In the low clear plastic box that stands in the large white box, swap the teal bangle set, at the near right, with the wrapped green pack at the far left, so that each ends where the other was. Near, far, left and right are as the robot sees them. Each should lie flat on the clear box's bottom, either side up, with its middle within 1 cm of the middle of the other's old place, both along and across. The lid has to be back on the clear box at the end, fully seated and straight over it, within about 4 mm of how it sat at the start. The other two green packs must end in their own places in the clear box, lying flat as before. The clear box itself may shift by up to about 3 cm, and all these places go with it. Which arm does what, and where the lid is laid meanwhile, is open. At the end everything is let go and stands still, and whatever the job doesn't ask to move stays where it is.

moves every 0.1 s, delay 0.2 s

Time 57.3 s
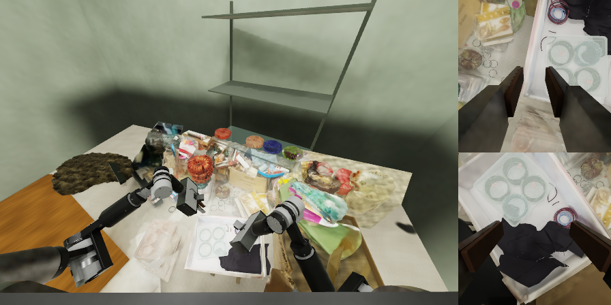C539 R510676326467591527562500578070e582660262 L471676357542591505512500401022e378642306 E500539

B493538498
B493539499
B492539499
B492540499
B492541499
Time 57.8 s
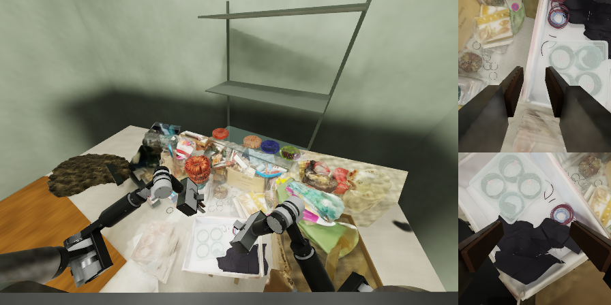C539 R510676326467591527562500578070e583660262 L471676357542591505512500401022e379642307 E500539

B491543500
B490545501
B489547501
B488549502
B488551502
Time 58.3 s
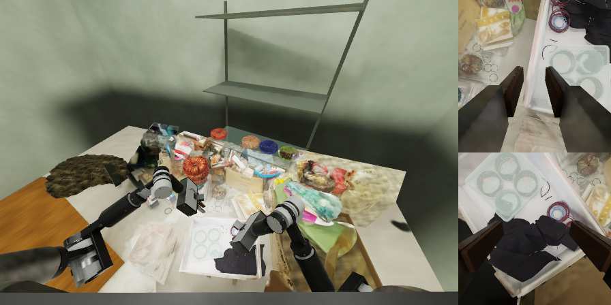C539 R510676326467591527562500578070e582660262 L471676357542591505512500401022e378642307 E500539

B487552501
B487553501
B487554499
B487554498
B487554497
